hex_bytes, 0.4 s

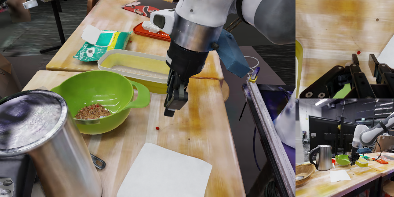R 50 367 399, -18 98 0, -4 0 -100, 24. Camera 439, 0 65 76, 100 0 0

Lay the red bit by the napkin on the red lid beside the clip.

8018048978028007FBBB9
